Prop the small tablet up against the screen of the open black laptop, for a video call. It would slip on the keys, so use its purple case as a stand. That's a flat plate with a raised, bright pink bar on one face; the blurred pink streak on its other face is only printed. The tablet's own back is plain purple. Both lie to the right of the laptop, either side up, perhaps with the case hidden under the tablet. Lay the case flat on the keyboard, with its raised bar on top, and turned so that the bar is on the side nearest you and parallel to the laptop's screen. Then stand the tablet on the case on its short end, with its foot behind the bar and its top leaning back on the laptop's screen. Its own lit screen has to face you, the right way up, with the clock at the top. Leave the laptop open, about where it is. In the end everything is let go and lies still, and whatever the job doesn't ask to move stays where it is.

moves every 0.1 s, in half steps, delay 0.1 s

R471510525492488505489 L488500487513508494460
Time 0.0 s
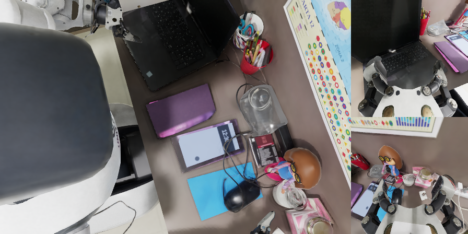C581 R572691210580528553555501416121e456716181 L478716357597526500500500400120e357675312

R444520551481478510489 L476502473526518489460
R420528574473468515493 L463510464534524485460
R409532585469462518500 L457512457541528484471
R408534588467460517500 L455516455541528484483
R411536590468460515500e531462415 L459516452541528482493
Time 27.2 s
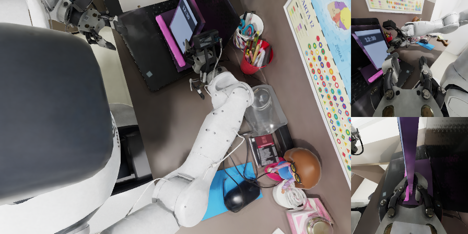C581 R509725347450526583586524544010e504690228 L462702335587501452452490413050e408624384

hold
hold
hold
hold
R500500500498500499540
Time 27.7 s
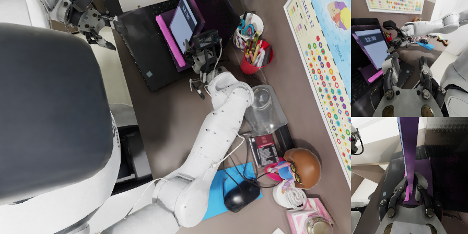C581 R509725347450526583586524545010e504690228 L462702335587501452452490413050e407624383

R500500500498500499540
R501500498500500500540
R501502498500500500540
R500502500500500500540
R499500502500500500540
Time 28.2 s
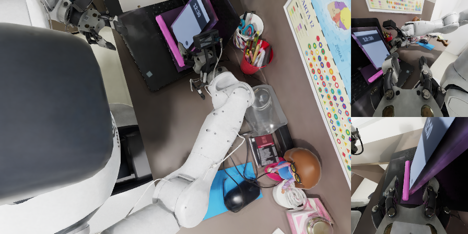C581 R510725347450527583586524544072e504690228 L462702335587501452452490413050e407624383

R497500501499500502540
R497500501500500500526
R500500500500500500512
hold
hold
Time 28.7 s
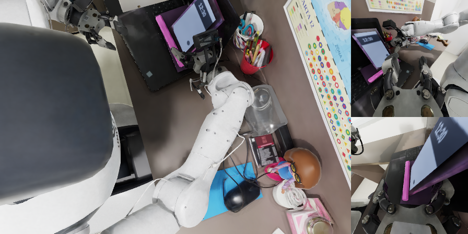C581 R509725347450527582586524545119e504690228 L462702335587501452452490413050e407624383

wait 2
R507502498500510500500
R513502499500520500500
R514498480500516500500
R513494466502512501500
R519492452502510501500
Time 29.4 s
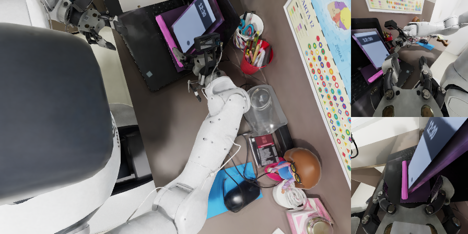C581 R512725346458527587590524536120e503694222 L462702335587501452452490413050e407624383

R515492444500508500500
R510480431500514500500
R496468421500518500500
R487464413502518501500
R485462412503520499500e451532399
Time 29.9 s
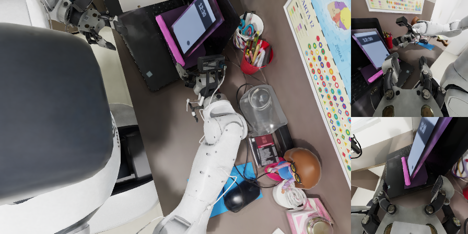C581 R515722331470527591594525524120e503700201 L462702335587501452452490413050e407624383

R491478447501512498500e460524444
R493490484
hold
hold
hold
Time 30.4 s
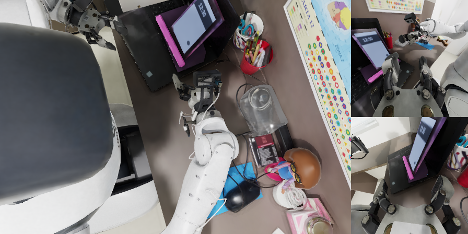C581 R514717320478527594596524516120e497704188 L462702335587501452452490413050e407624383

hold
hold
hold
hold
hold
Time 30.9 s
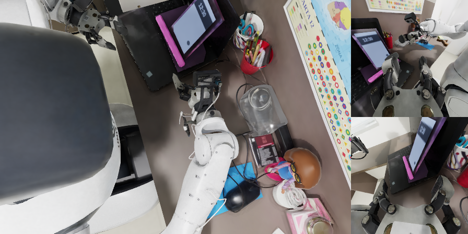C581 R514717320478527594596524516120e497704188 L462702335587501452452490413050e407624383

hold
hold
hold
hold
hold
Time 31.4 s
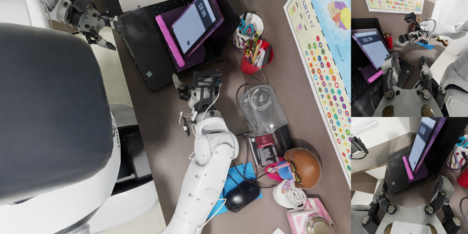C581 R514717320478527594596524516120e497704188 L462702335587501452452490413050e407624383

done
